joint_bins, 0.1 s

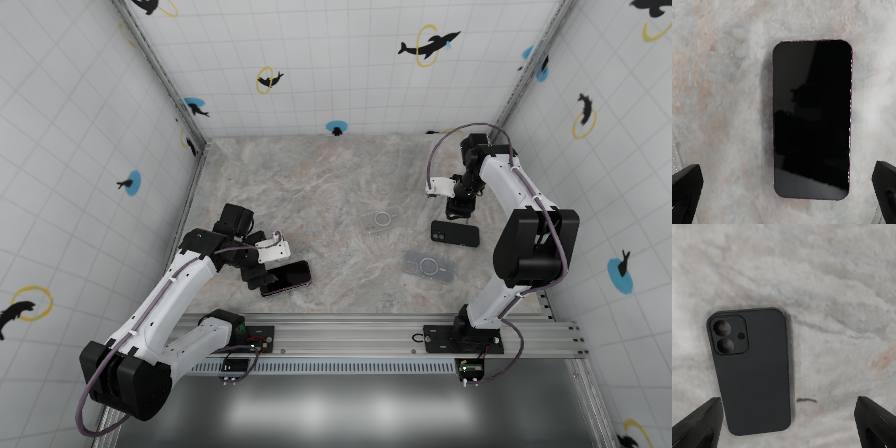R joints -1 102 83 -66 -4 -78, 353 -310 112, 11 5 -99, 97 -24 10, 69. L joints -17 58 45 -61 15 57, 178 209 117, 20 -32 -93, -95 -28 -11, 92. Camera -120 2 852, 49 3 -87, 0 -100 -4

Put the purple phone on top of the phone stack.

128 128 128 128 128 128 192 128 128 128 128 128 128 255
